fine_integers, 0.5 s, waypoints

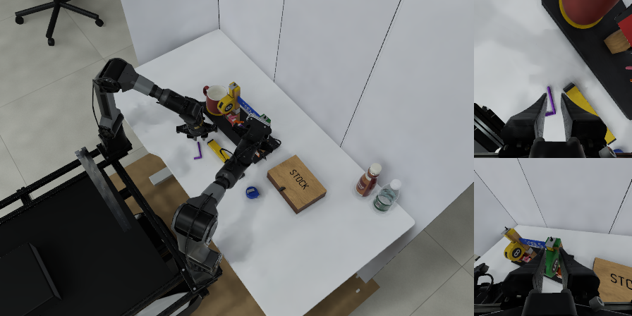R 371 -91 221, 78 51 -38, 44 -86 -26, 22. L 242 93 56, 15 12 -98, 80 -59 5, 23. Camera -151 -672 1291, 31 42 -85, 81 -59 0
37098,-9086,22081,-22537,-3328,-13928,2239,24198,9272,5601,-27546,-13997,-3003,2350

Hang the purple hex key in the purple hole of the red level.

25884,-1918,24288,-23087,1013,-10290,2738,23666,9836,5433,-26378,-17082,-62,2251
